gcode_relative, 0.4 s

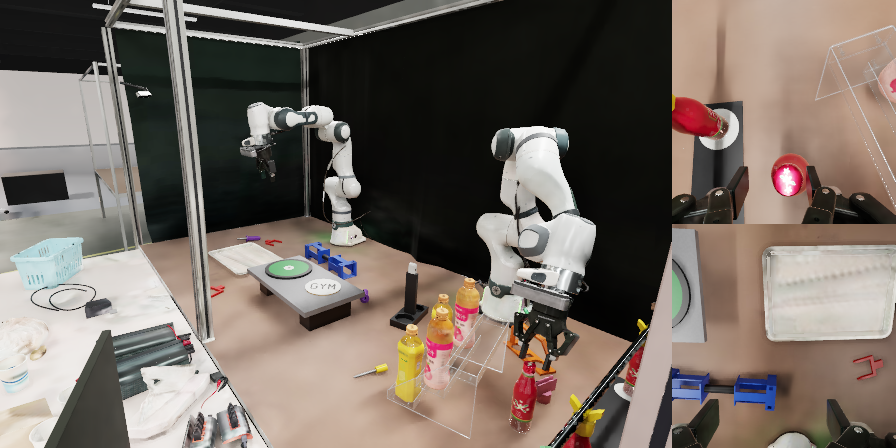R 502 -445 448, -15 -4 -99, 4 -100 3, 87. L 463 872 199, 39 4 -92, 0 -100 -4, 52. Camera 1284 1222 755, -56 -78 -28, -82 58 0

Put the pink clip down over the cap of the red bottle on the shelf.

T1 G91 G1 X0.0 Y0.0 Z0.0 A0.0 B0.0 C0.0 S87.3
T2 G91 G1 X-42.7 Y-4.2 Z1.4 A0.4 B3.9 C-1.9 S43.8
